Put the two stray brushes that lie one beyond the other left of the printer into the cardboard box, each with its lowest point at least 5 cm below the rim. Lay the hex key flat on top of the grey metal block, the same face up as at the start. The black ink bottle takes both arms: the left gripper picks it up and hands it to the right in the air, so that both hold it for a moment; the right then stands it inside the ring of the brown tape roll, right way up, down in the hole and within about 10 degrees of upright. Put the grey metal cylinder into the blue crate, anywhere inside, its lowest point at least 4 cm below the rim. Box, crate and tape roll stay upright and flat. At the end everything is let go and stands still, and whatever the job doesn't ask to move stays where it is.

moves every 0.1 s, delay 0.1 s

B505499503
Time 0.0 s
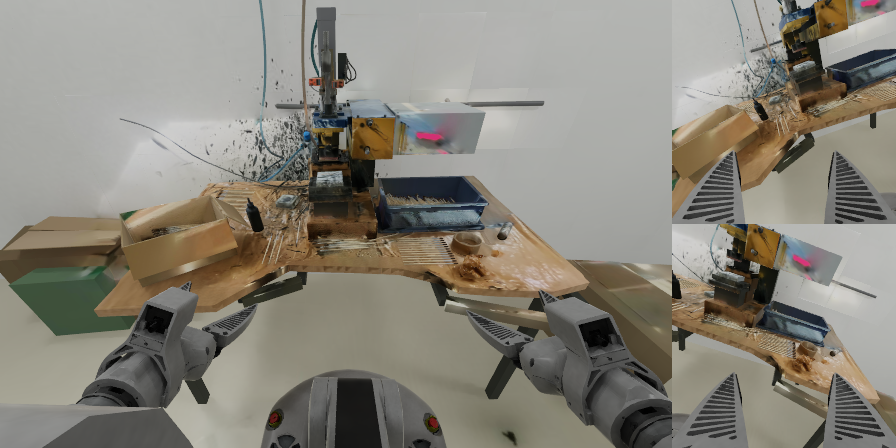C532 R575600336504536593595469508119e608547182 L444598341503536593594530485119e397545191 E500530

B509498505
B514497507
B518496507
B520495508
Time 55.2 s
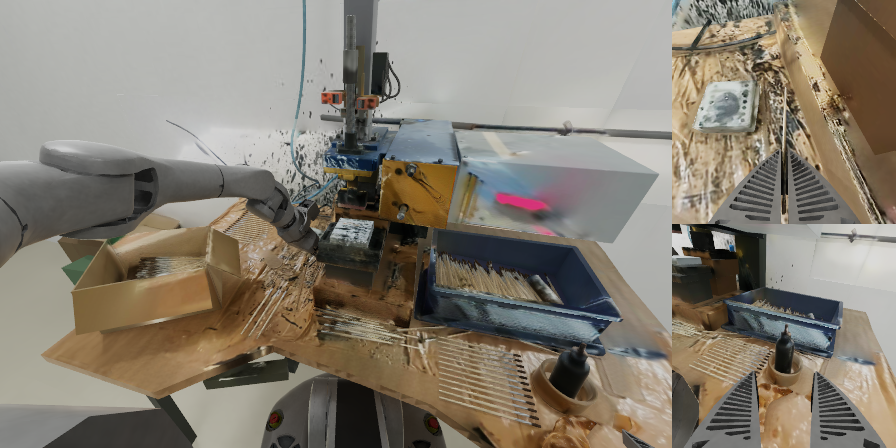C531 R610612292501548587599490504073e547540167 L483640429528585545585500447005e429520327 E500530

L475459493
L466455490500503501496
L461453487499504501496
L456452486499504501496e463477476
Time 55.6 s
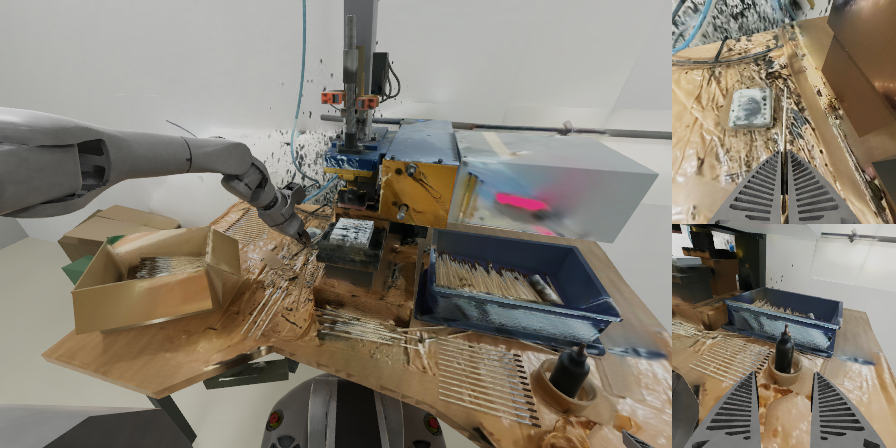C531 R610612292501548587599490504073e547540167 L473625425529586543583500444005e418510322 E500530

L454452485499503501496e464480473
L451458480498503501496
L453457481499504501496
L452459482500504501496
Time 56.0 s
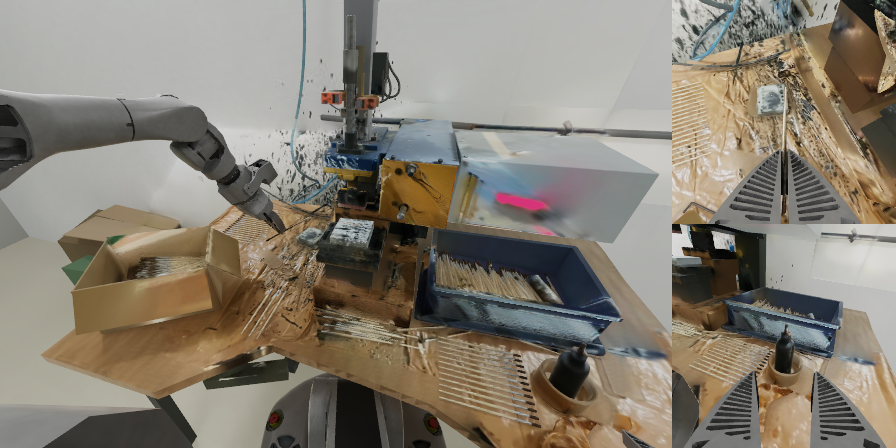C531 R610612292501548587599490504073e547540167 L456607419530587539579500439005e406502313 E500530

L450463482499503501496
L447471481499503501496
L446475481499503501496e479497473
L444483480500504501496e479502474
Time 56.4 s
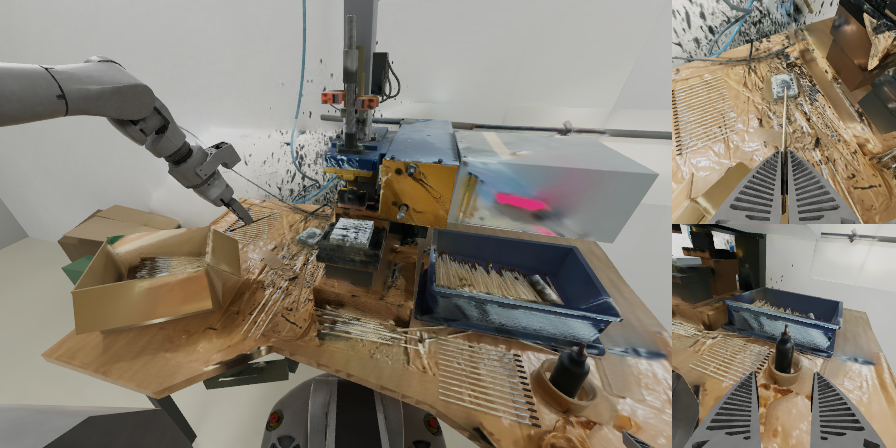C531 R610612292501548587599490504073e547540167 L435595412531588536575501434005e397496303 E500530

L442494476498503500496
L441495478499503500496
L440492481500504501496
L440494479500504501496
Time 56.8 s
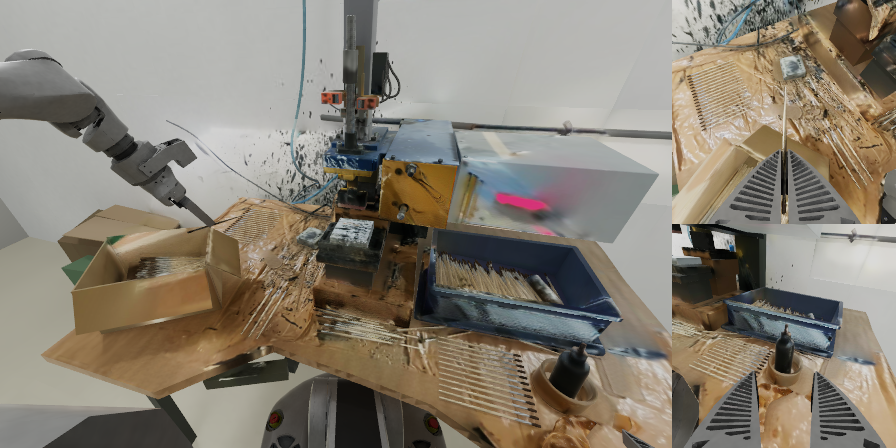C531 R610612292501548587599490504073e547540167 L412593403531589532572500430005e390496295 E500530

L440494479500504501496
L443499480499503501496
L447504482499503501496
L457516485
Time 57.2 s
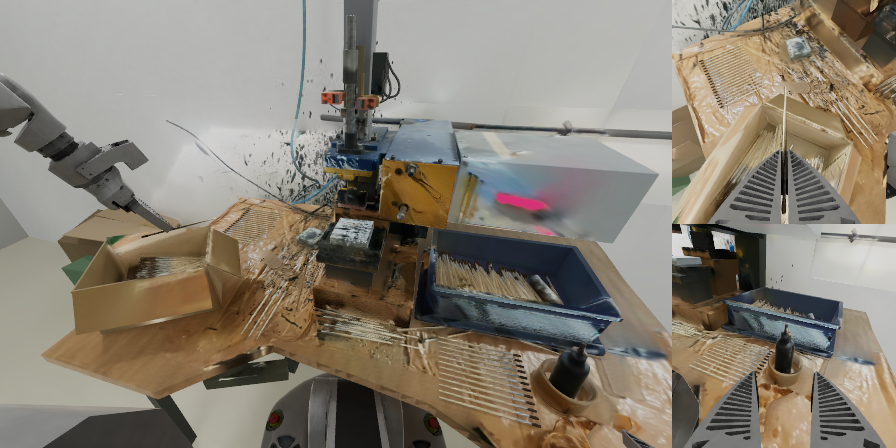C531 R610612292501548587599490504073e547540167 L389591396532590530568501426005e388498291 E500530

L464526486499502501496
L476537489
L486544492499502500496
L494548495
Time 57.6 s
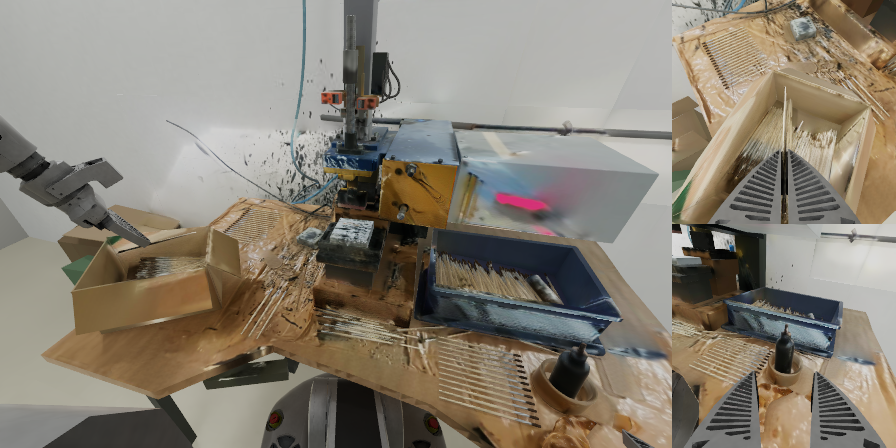C531 R610612292501548587599490504073e547540167 L376602392532590529566501425005e389503295 E500530

L498549497
L500541497
L501533497
L501521499
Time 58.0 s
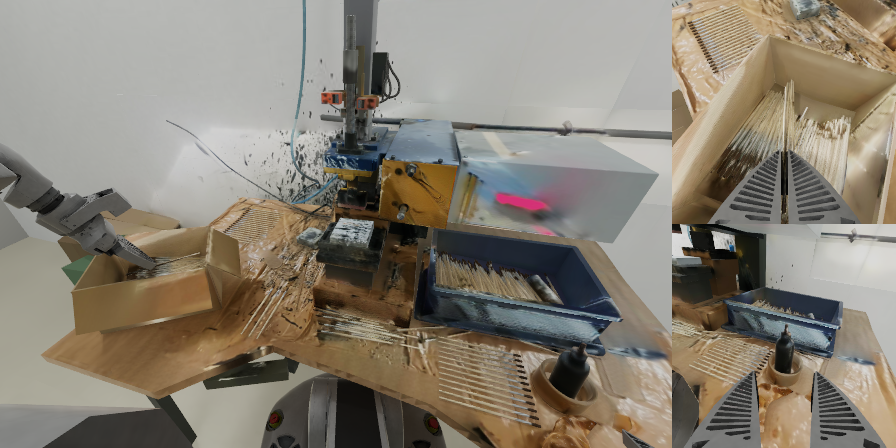C531 R610612292501548587599490504073e547540167 L374619391532590528566501424005e391510299 E500530

L501514500
L501506501500500500517
L502502501500500500516
L502500501500500500514
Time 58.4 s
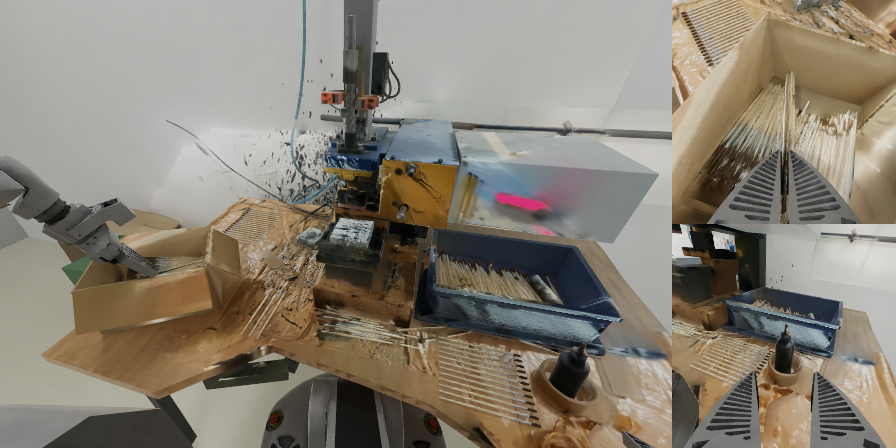C531 R610612292501548587599490504073e547540167 L374623391532591528565501424012e392513301 E500530

hold
hold
hold
hold
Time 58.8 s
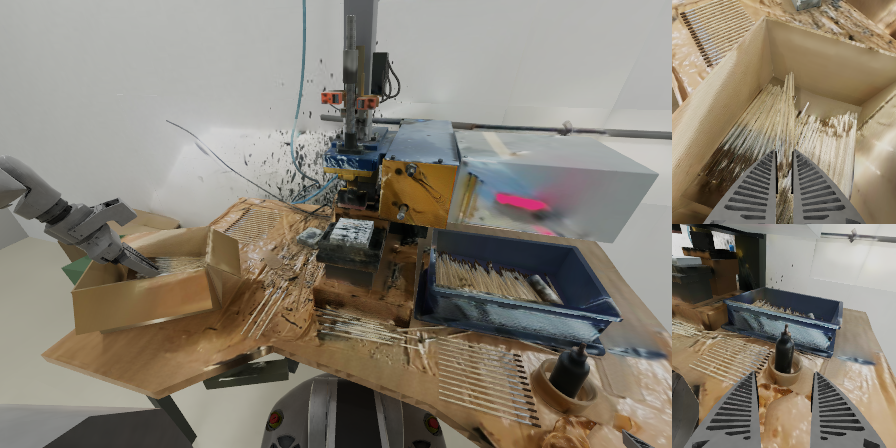C531 R610612292501548587599490504073e547540167 L375624391532591528565500424019e392513301 E500530

hold
hold
hold
hold
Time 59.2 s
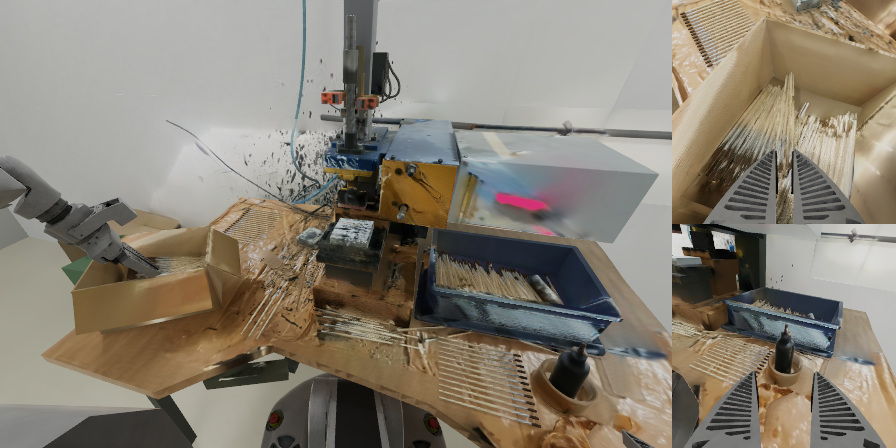C531 R610612292501548587599490504073e547540167 L375623391532591528565500424019e392513301 E500530

L500494500
L500488500
L500475498499502500500
L501465496499504501500
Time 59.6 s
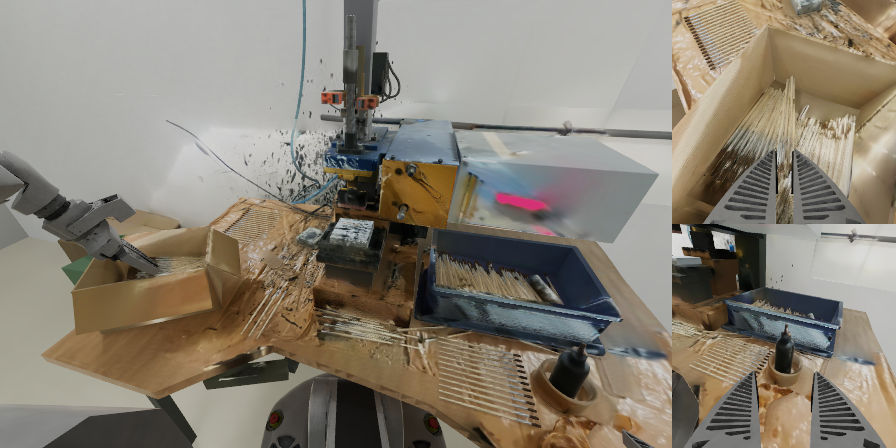C531 R610612292501548587599490504073e547540167 L375620391532591528565500424019e391511300 E500530

L503458494499508503500
L506455491498512504500
L511462484497516506500
L515472478497519507500
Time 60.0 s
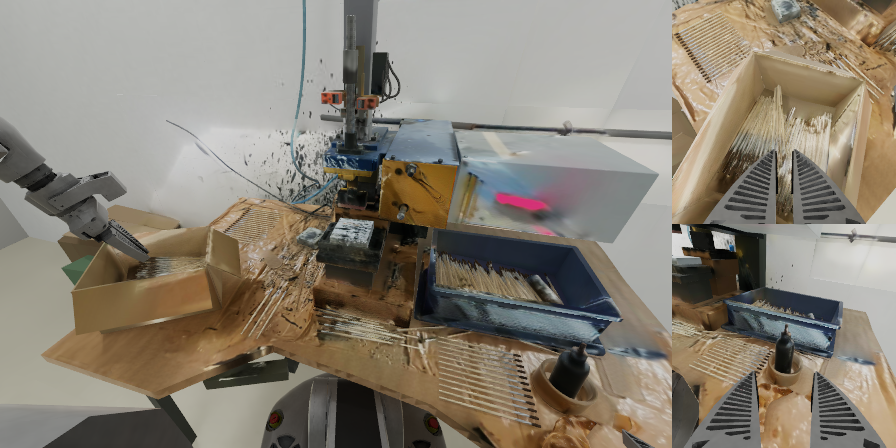C531 R610612292501548587599490504073e547540167 L376605387530593520555501416019e390503297 E500530

L520479472497521507500
L524477475499521507500
L524481477500519506500
L521486477499517505500
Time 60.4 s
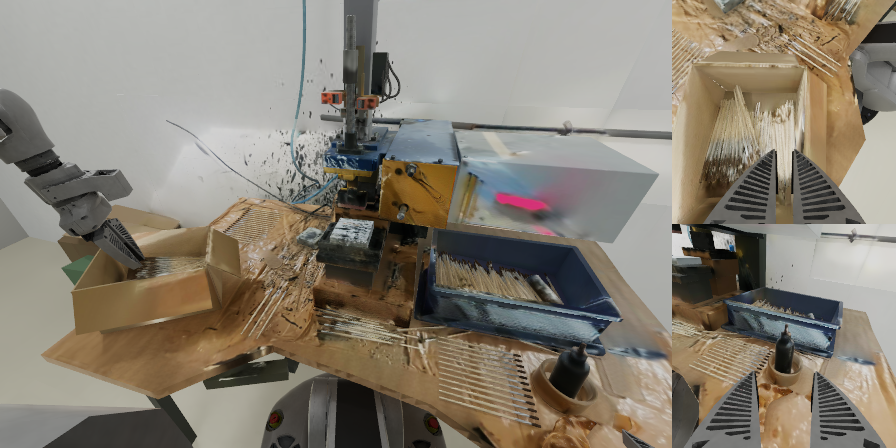C531 R610612292501548587599490504073e547540167 L382601374523597507530500405019e389494290 E500530

L515489484499512503500
L510489492500508502500
L504495496500504502500
L501497499
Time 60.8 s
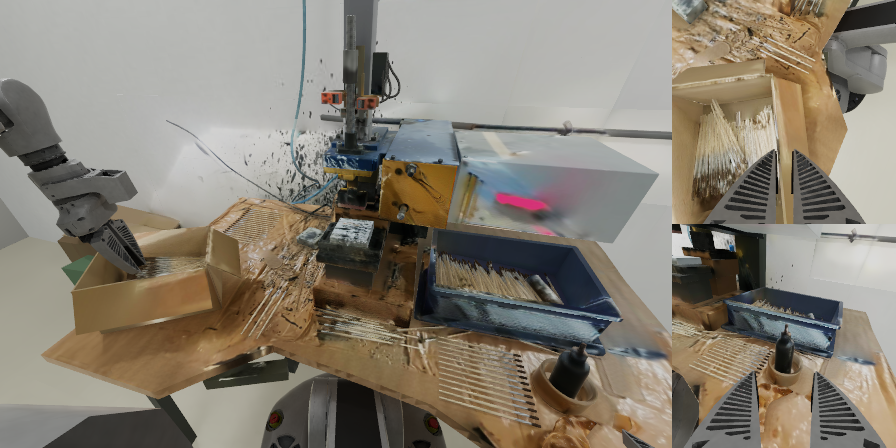C531 R610612292501548587599490504073e547540167 L387598367520598502516499401019e388489285 E500530

hold
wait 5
B503502494
B504504489
B505505483
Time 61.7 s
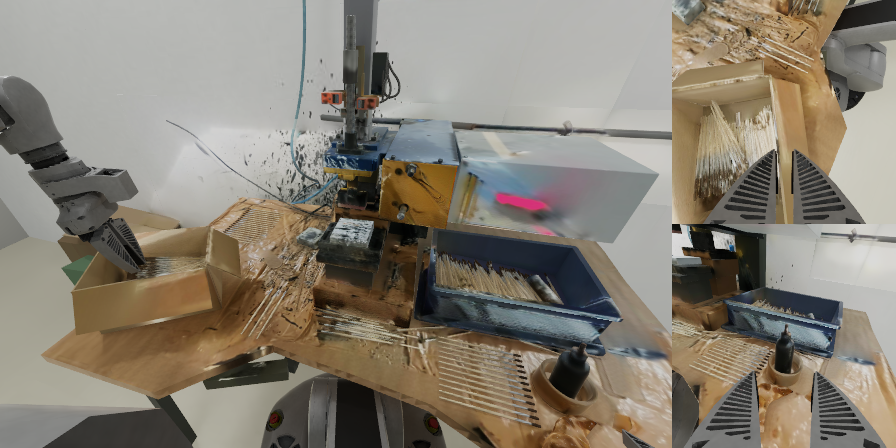C531 R610612292501548587599490504073e547540167 L387598367519598502515499401019e387489285 E500530

B506506481
B506506480
B506506480
B506506480
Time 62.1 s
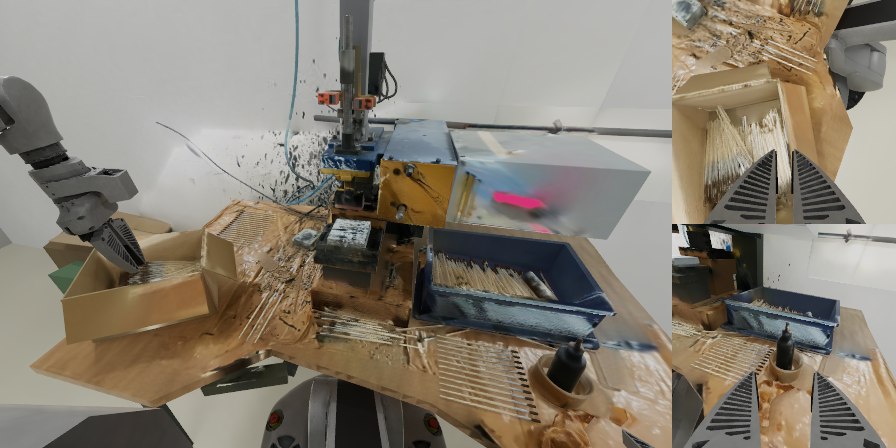C532 R607617290501548587599490505073e545544165 L385602365519598502515499401019e385494283 E500530

B506507480
B506507480
B506507480
B506507481
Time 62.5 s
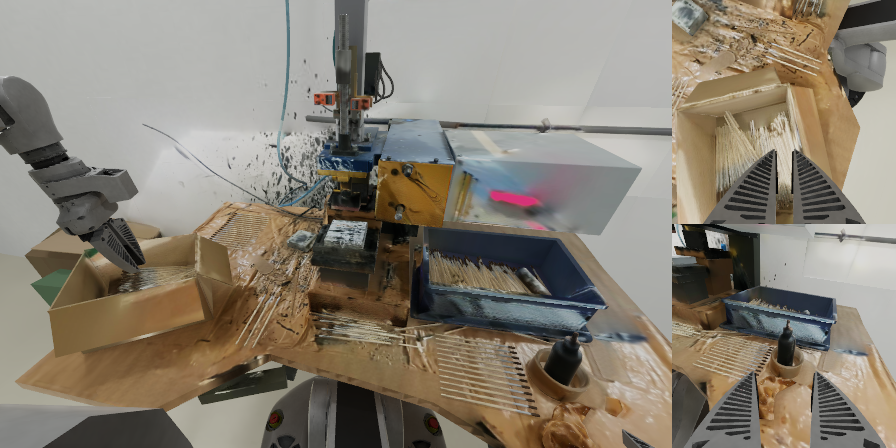C532 R609614289501548587599490504073e546542165 L386600365519598502515499401019e387491283 E500530

B506506481
B506506481
B506506480
B506507480
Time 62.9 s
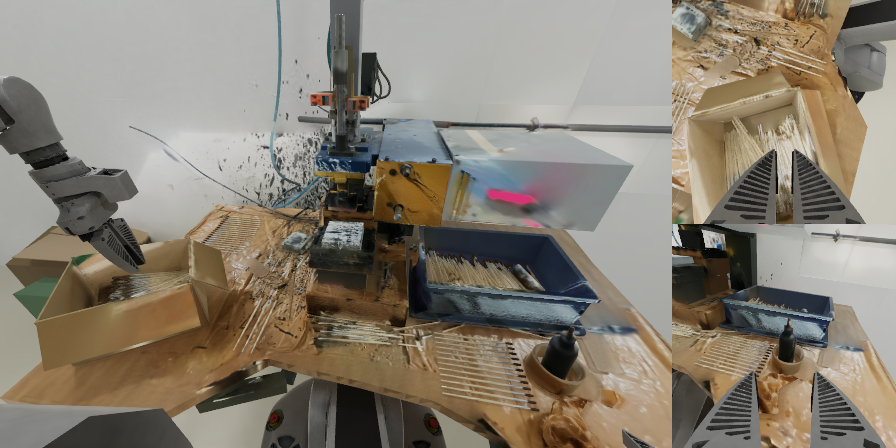C532 R610614292501548587599490504073e548541167 L388599368519598502515499401019e388490285 E500530

B506507480
B506507480
B506507480
B506507480
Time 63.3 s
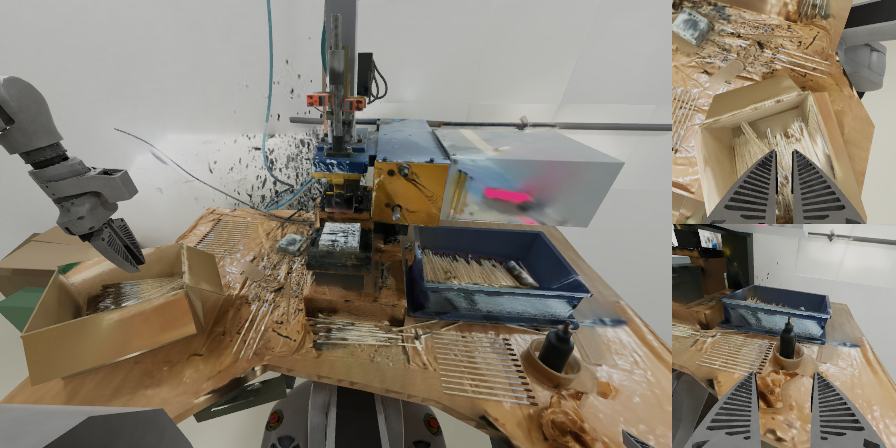C531 R608618291502548587599490503073e544545167 L386603369519598502514499401019e386494286 E500530

B506507480
B506507481
B506507481
B506506481
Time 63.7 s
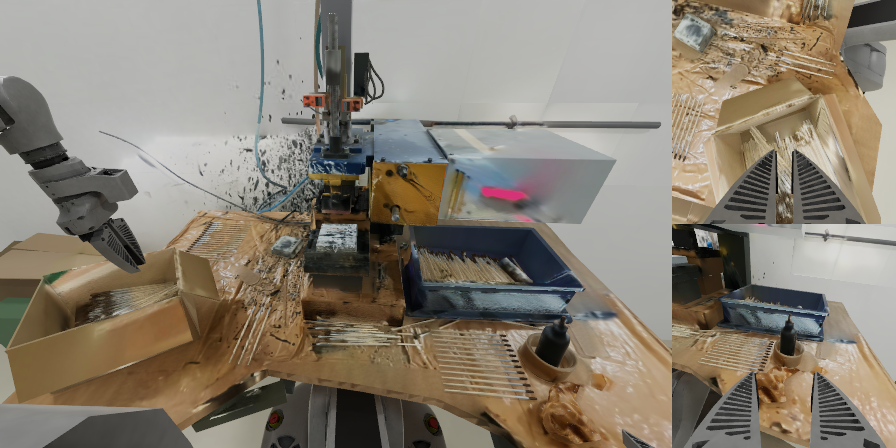C532 R608613290502548587600490503073e544540166 L387598369519598502514499401019e386489287 E500530

B506506480
B506507480
B506507480
B506507480
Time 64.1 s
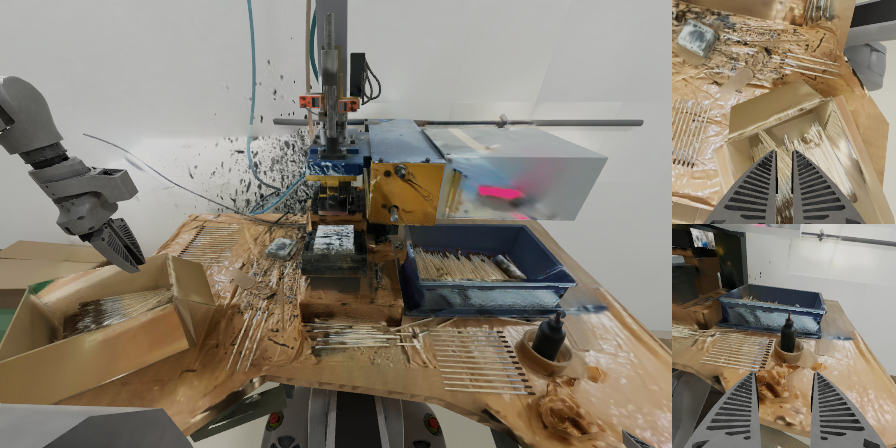C532 R609615289501548587599490504073e547542164 L387600365519598502515499401019e387491283 E500530

B506507480
B506507480
B506507480
B506507480
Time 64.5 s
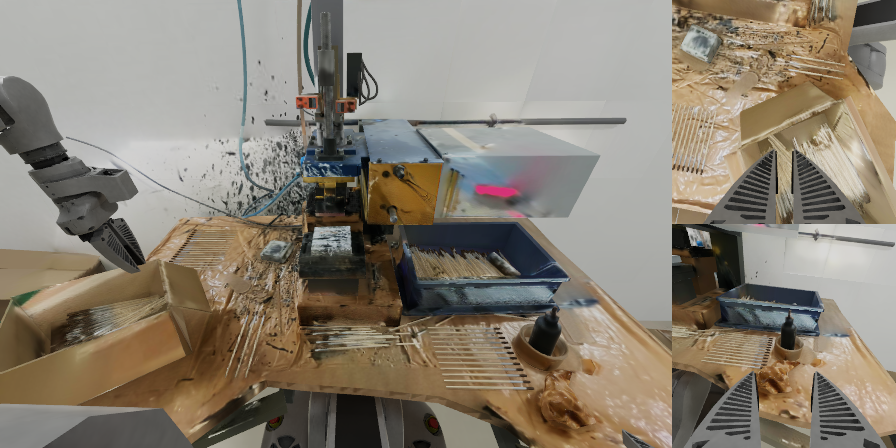C532 R611618294500548587599490505073e548545169 L388603369519598502515499401019e389494286 E500530

B506507481
B506507481
B506507481
B506507480
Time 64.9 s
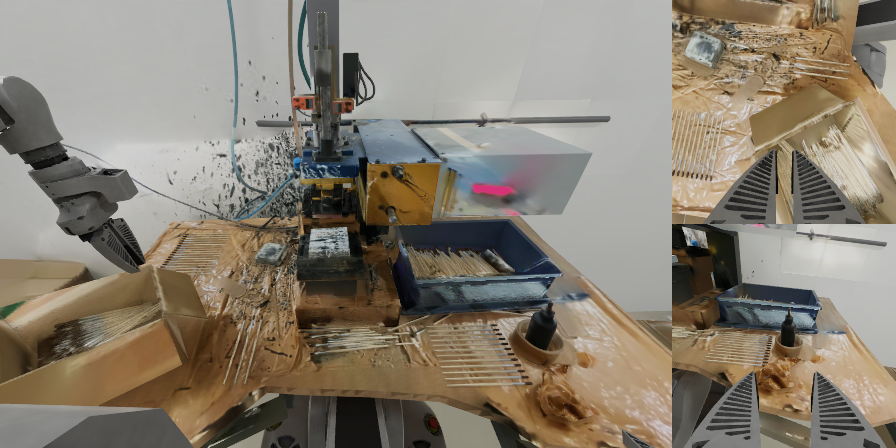C532 R611617293500548587599490505073e549544167 L389602367519598502516499401019e389493285 E500530

B506507480
B506507480
B505507480
B505507480
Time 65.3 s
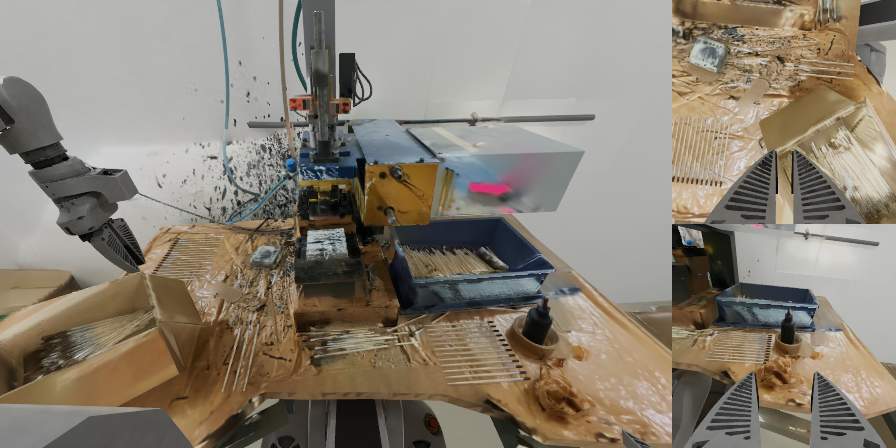C532 R610614291501548587599490504073e547541166 L388599366519598502515499401019e388490284 E500530

B505507480
B506507480
B506507480
B506507481
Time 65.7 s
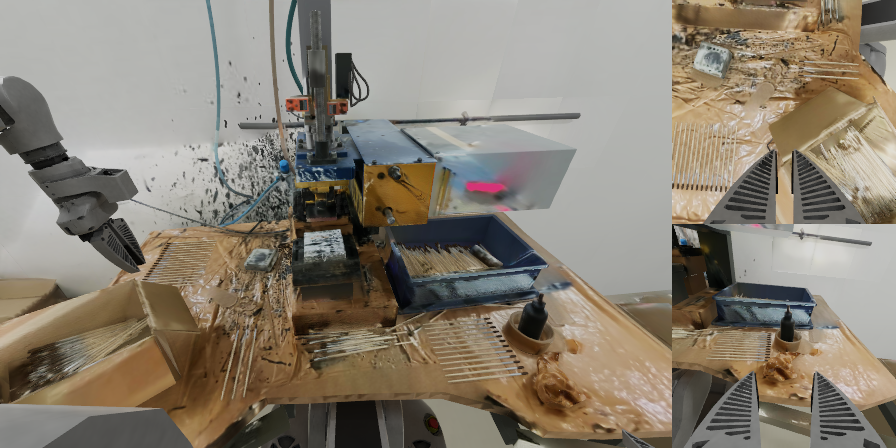C532 R613617293500548587599490505073e552544168 L390602367519598502516499401019e391493285 E500530

B506507481
B505507481
B505507480
B505507480
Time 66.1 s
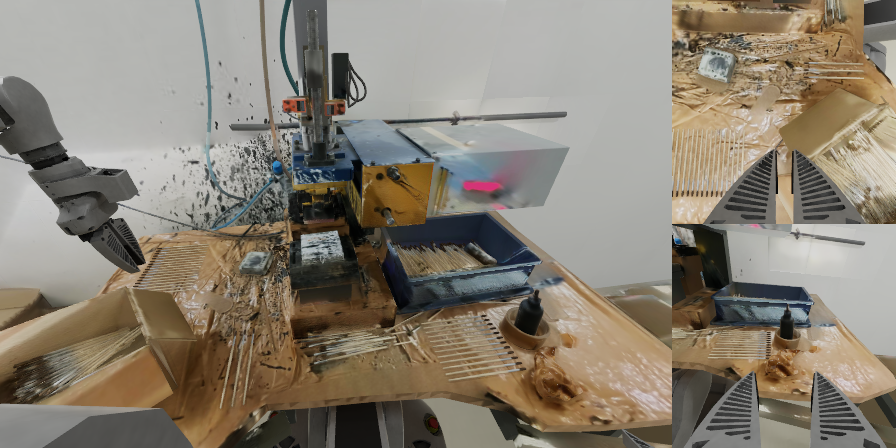C532 R610615291501548587599490504073e546542167 L388600368519598502514499401019e388491286 E500530

B506507480
B506507480
B506507480
B505507480
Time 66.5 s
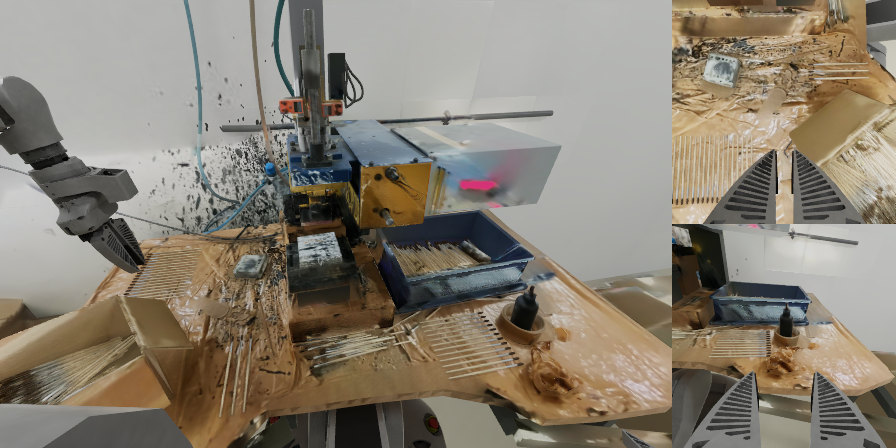C532 R612619297500548587599490506073e551547171 L388605369519598503517499401019e390496286 E500530

B505507481
B505508481
B505508481
B506508480
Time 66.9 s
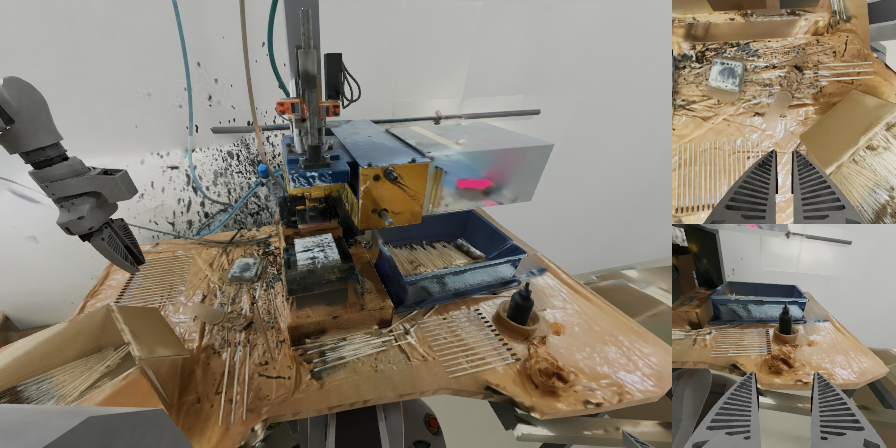C532 R610618291501548587599490504073e546545167 L388603368519598502515499401019e388494286 E500530

B506507480
B506507480
B505507480
B505507480
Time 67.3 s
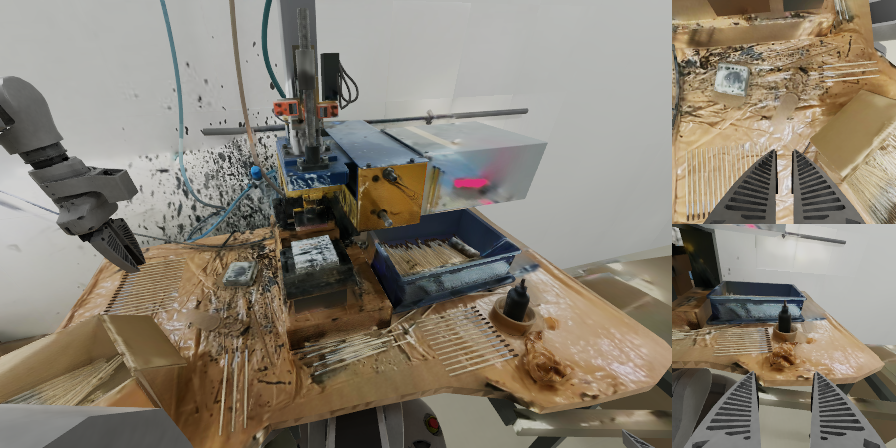C532 R606614293501548587599490504073e543541169 L384599370519598502515499401019e384490288 E500530

B505507480
B505507480
B505507480
B505508480
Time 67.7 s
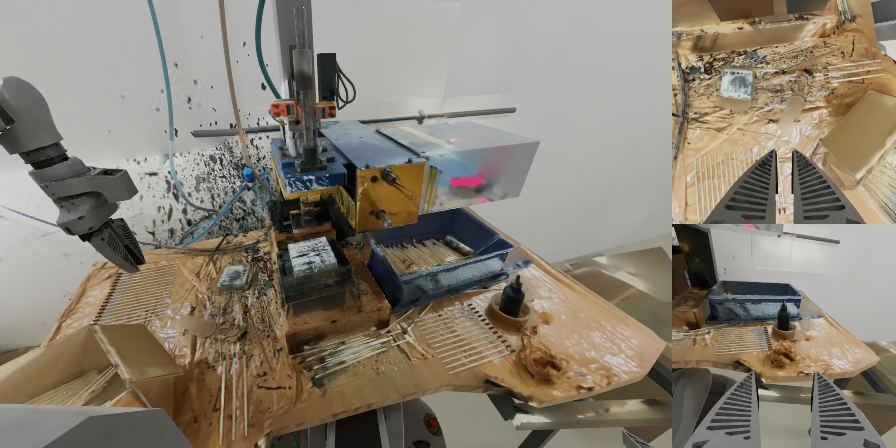C532 R613611293501548587599490504073e550538168 L391596369519598502515499401019e391487287 E500530

B505508481
B505508481
B505508481
B505507480
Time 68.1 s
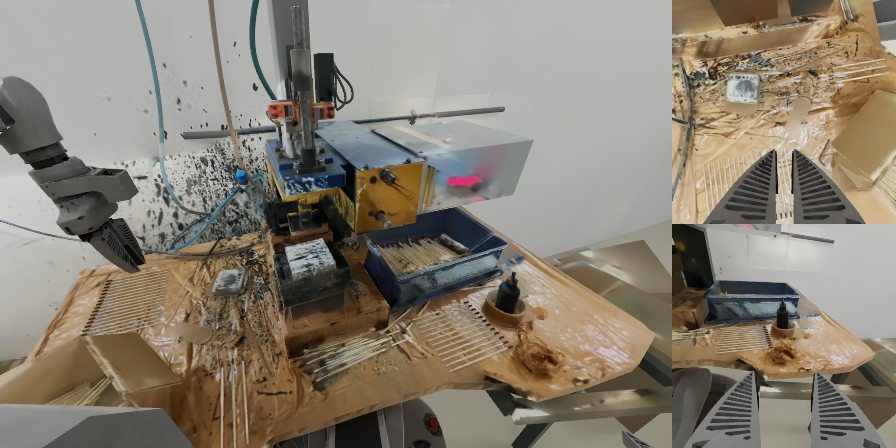C532 R611615292500548587599490505073e549542167 L388600366519598502516499401019e389491284 E500530

B505507480
B505507480
B505507480
B505508480
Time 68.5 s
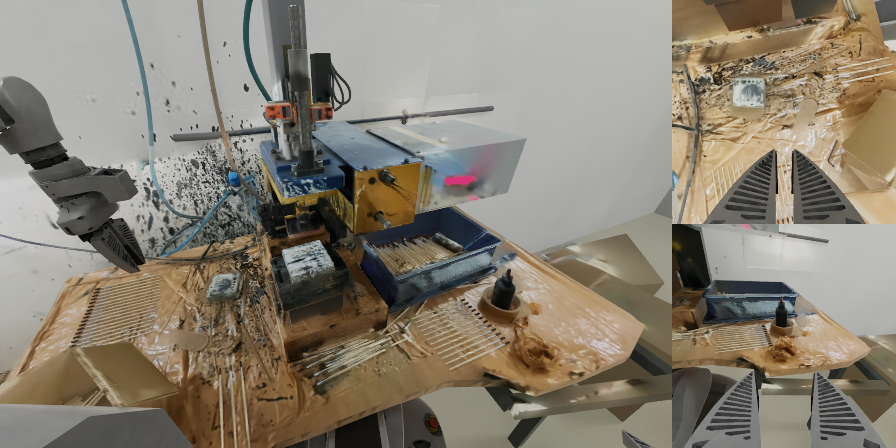C532 R610615291500548587599490505073e548542166 L387600365519598502516499401019e388491283 E500530

B505508480
B505508480
B505508481
B505507481
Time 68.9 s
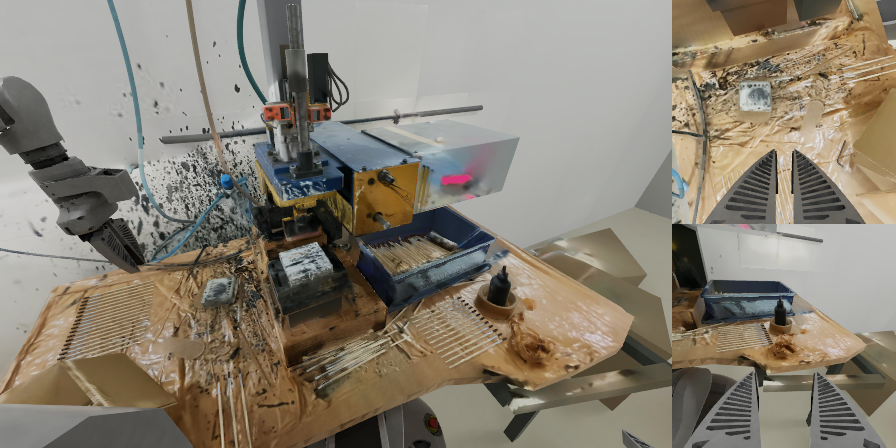C533 R611616291500548587599490505073e549543165 L388601365519598502516499401019e389492283 E500530

B505507481
B504506486
B503505491
hold
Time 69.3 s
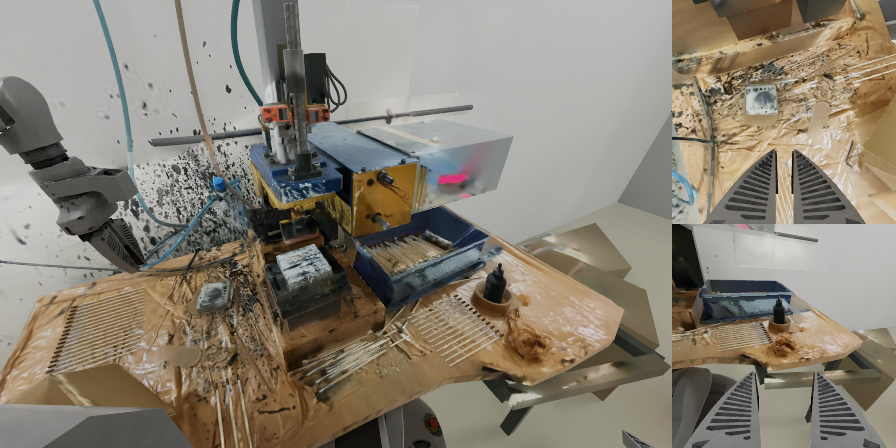C533 R610615293501548587599490504073e548543168 L387601369519598502515499401019e388492286 E500530

hold
hold
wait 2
L499503497500503500500
L498505493501505500500
